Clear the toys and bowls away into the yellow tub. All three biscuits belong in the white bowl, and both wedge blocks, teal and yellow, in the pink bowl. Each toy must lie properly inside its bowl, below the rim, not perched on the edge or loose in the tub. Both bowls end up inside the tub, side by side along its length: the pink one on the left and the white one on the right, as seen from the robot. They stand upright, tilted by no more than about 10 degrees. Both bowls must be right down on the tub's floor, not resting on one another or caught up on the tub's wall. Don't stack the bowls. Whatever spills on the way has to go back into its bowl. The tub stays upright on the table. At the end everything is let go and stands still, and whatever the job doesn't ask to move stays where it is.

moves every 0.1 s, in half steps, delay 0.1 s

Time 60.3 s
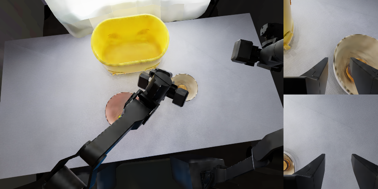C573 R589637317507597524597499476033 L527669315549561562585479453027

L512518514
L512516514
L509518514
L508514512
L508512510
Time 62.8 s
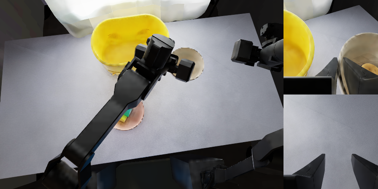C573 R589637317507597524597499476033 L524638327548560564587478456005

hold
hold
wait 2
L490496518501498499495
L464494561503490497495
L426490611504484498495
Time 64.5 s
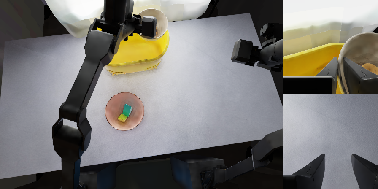C573 R589637317507597524597499476033 L495637363535556575594479472005

hold
L500510500
L499522501499500501495
L499532501496502502495
L500528500
L500528500
L500528500499502501495
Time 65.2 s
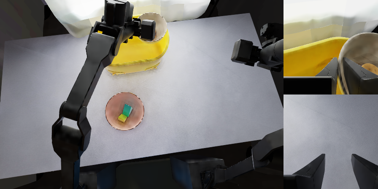C573 R589637317507597524597499476033 L494643363536557574593478472005

L500528500
L501528501497502500495
L500530503
L501528501497502500495
L501530501
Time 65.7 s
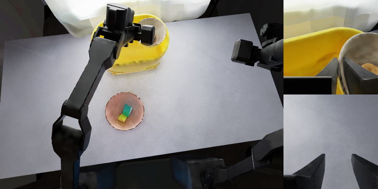C573 R589637317507597524597499476033 L494650363537559572593478471005

L500530500497502503495
L501530501
L501526501
L500528503497500500495
L500530503
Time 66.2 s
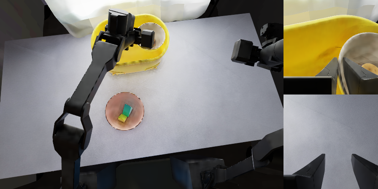C573 R589637317507597524597499476033 L495657363537560571593479470005

L500528503499502501495
L500530503
L501530501497502500495
L500530503
L501530501497502500495
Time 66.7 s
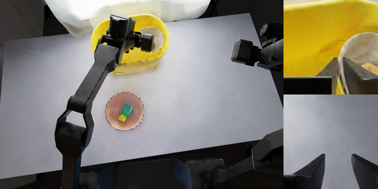C573 R589637317507597524597499476033 L495663363537561570593479469005

L501530501
L500528503499502501495
L500528503
L501528501499502501495
L500528500
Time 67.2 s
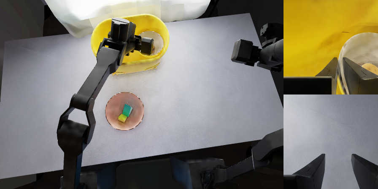C573 R589637317507597524597499476033 L495670364538562568592479468005

L499524501497502500495
L499520501
L501512501
L500512500
L500506500499502501514
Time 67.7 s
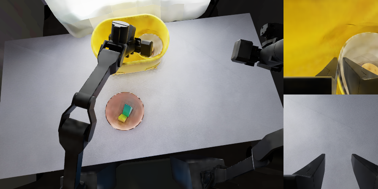C573 R589637317507597524597499476033 L495675364539563567592478468005

L500502500499502501506
L500502500499500501505
L501502499500500500494
hold
L499504499
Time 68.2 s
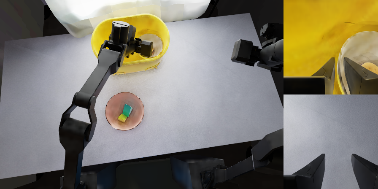C573 R589637317507597524597499476033 L495676364539563567592479467011

L499500501
hold
L499474499501498499500
L494448497504494498500
L495412493507494498500
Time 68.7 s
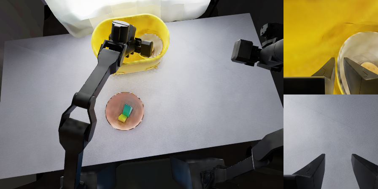C573 R589637317507597524597499476033 L495673364539563567592478467011

L501390490507494498500
L488388484504494498506
L472392477504492498506
L442412469501488499518
L422428462500486500514
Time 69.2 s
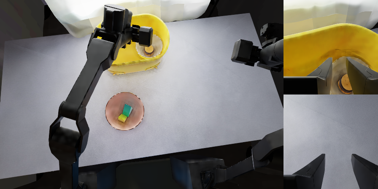C573 R589637317507597524597499476033 L491647361535559572594479472021

L411434458499484499521
L411436455499484499513
L413434456500486500522
L413434456501486501512
L413436456500486500522
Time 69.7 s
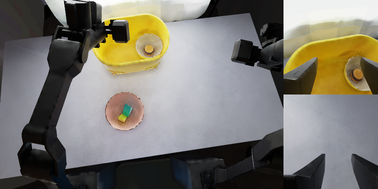C573 R589637317507597524597499476033 L470629351526559576596478485058

L414436455500486500513
L423442460500486500518
L434448465500488500508
L464472481500494500506
L488490495
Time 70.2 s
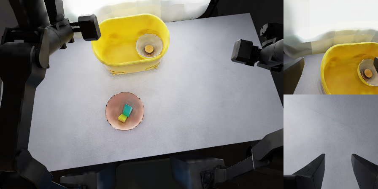C573 R589637317507597524597499476033 L451615342517559579598478496088

hold
hold
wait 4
R494502503500498500500
R483506509503494500500
R467510519507490501500
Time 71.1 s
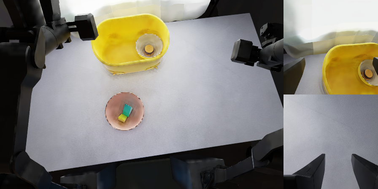C573 R588638318507597524597499477033 L450614341516559579598478496085

R448516528510484504500
R427520534514480505500
R411526533517474505500
R397532531519472506500
R385534526522468509500
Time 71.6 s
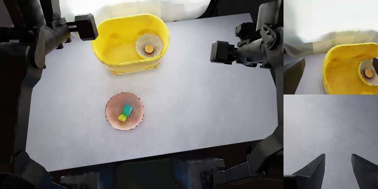C573 R574642324500594533600503491033 L450614342516559579598478496085

R373536515522466512500
R364536501522464512500
R363538487522464512500
R363538473523462513500
R366538457522462514500
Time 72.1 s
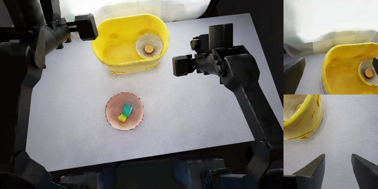C573 R539653325477585548596512525033 L450614342516559579598478496085

R374536446521462516500
R383536435518462516500
R397532429516464515500
R411526425515466513500
R425524427512470514500
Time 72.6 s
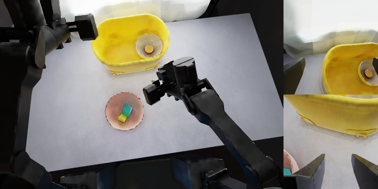C573 R510662310450572549581518556033 L450614342516559579598478496085

R441520434511474512500
R456516444508480510500
R469510456506486508500
R483506474504492504500
R494502489
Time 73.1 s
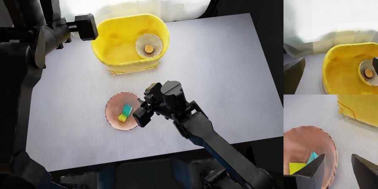C573 R497666296436563544568520571033 L450614342516559579598478496085

hold
hold
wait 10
R495508506
R489516506
R486518509
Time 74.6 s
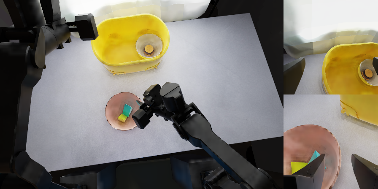C573 R496667296435562544567519572033 L450614342516559579598478496085

R488520511
R488520511
R488520508
R489516506
R490514508
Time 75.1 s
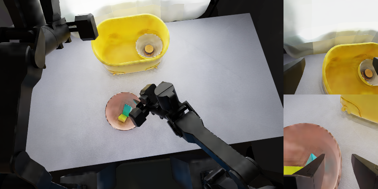C573 R493671298435563544567519572033 L450614342516559579598478496085

R493510505
R494508503
R497504503499500501468
R499502501499500501468
R500500500500500500482
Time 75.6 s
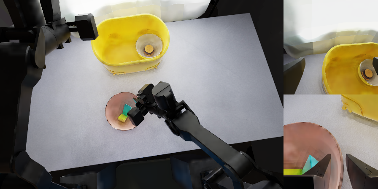C573 R492674299435563543567519572011 L450614342516559579598478496085

hold
hold
hold
R500476503
R500454503
R499426513501502501496
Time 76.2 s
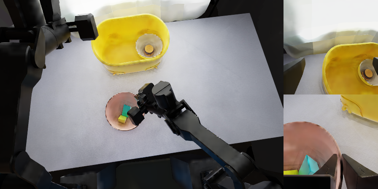C573 R492673299435563543567520572004 L450614342516559579598478496085

R497414521
R498406526501504501496
R498406526500506500496
R497404524
R500406524500504500496
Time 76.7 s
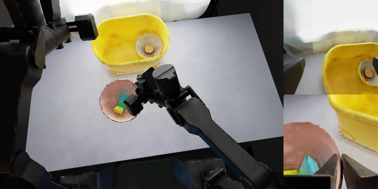C573 R492652304436562545569519570004 L450614342516559579598478496085

R500420521
R499434516501502501496
R499464510
R500488503
hold
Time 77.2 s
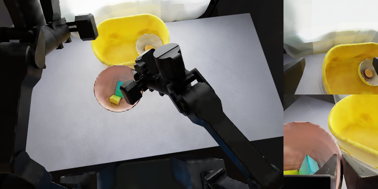C573 R491634309437562547570519568004 L450614342516559579598478496085

hold
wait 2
R499496507
R496494523500504500496
R489486542500508500496
R486482560500512500496
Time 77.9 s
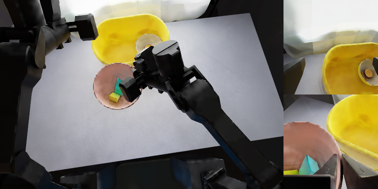C573 R490634312438562548571519567004 L450614342516559579598478496085

R486478579501514501496
R486480590501516501496
R488484597503518500496
R488490600501518501496
R492498598501518501496
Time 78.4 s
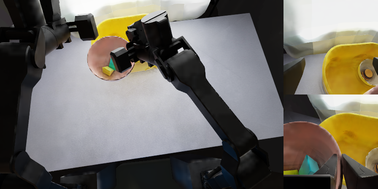C573 R487631333445561556580519557004 L450614342516559579598478496085

R495502592501518501496
R499506585501518501496
R501510574501516501496
R502510558501512501496
R504508544501510501496
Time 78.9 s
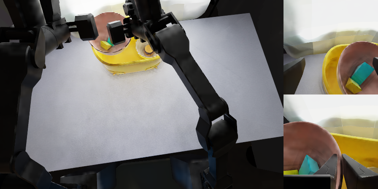C573 R486633355453561565587519545004 L450614342516559579598478496085

R501506525
R499502510
hold
hold
hold
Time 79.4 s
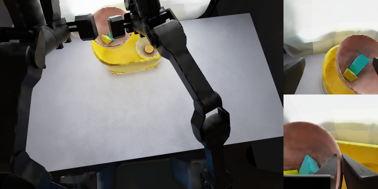C573 R486635360456560567589519542004 L450614342516559579598478496085

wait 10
R501512501
R499522501499498499496
R500528503
R497528500500496497496
R499528501
R500528503
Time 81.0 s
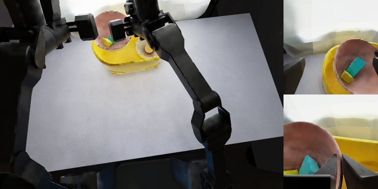C573 R486640360455561566588518543004 L450614342516559579598478496085

R500528503500498500496
R499528501
R499530501499498499496
R500528503
R500528503499498499496
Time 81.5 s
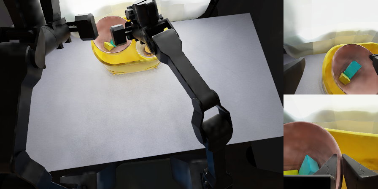C573 R486646360454561565588518545004 L450614342516559579598478496085

R500530503
R499530501
R499530501499498499496
R499532501
R500532503
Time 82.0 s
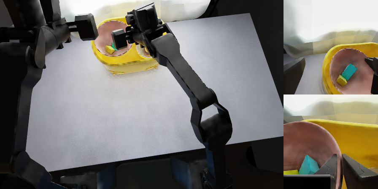C573 R486653360454562564587518546004 L450614342516559579598478496085

R500532503499500499496
R500528503
R500530503497498497496
R500530503
R499530501
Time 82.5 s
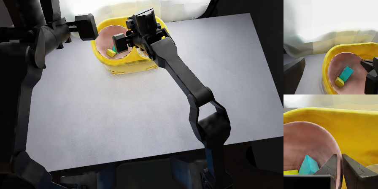C573 R486660360454563562587518546004 L450614342516559579598478496085

R499528501
R500530503499498499496
R499530501
R500530503
R499528501499498499496
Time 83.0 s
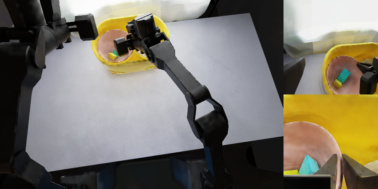C573 R485666361453564561586518547004 L450614342516559579598478496085

R499522501
R500520503499498499496
R500518500
R501512501
R500506500499500499514
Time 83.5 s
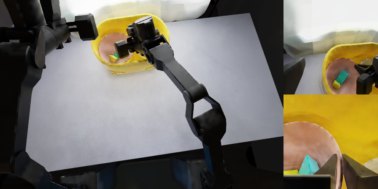C573 R485671361453565560586517548004 L450614342516559579598478496085

R500504500497500500507
R500502500497500500506
R500502500500500500494
R499504499500500500505
R499506499
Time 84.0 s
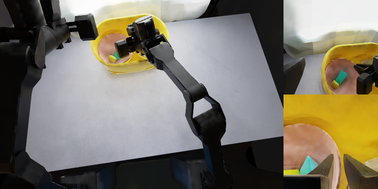C573 R485671361453565560586518548011 L450614342516559579598478496085

hold
hold
hold
R503476500501502501500
R506450500504504501500
R505416494506504503500
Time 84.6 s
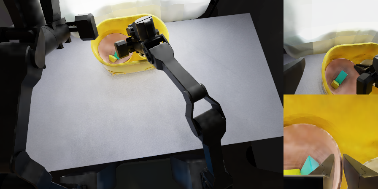C573 R485670361453565560586518548010 L450614342516559579598478496085

R502398489506504503500
R507396477501504501509
R513396471499504499509
R527410452494506495528
R538424434490508491523
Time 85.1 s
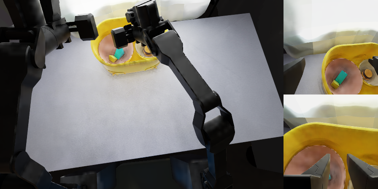C573 R487647358454563563587517546021 L450614342516559579598478496085

R541434424487506488536
R541436424488506486522
R539440433489506488530
R535448443491506489514
R518472468494504495508
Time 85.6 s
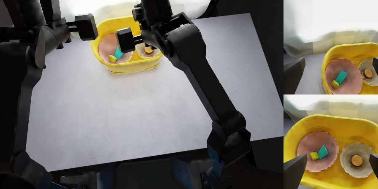C573 R497627340466573559591512539083 L450614342516559579598478496085

R507492490
hold
hold
hold
hold
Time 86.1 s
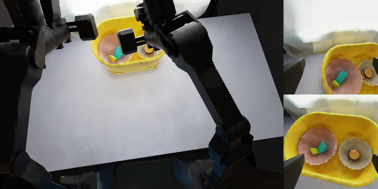C573 R499624337467574559592511538085 L450614342516559579598478496085

hold
hold
hold
hold
hold
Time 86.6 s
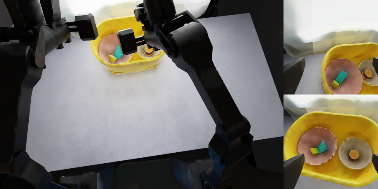C573 R499625337467574558592511537085 L450614342516559579598478496085

hold
hold
hold
hold
hold
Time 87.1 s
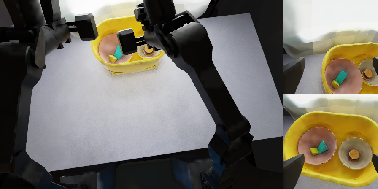C573 R499625337467574558592511537085 L450614342516559579598478496085

done
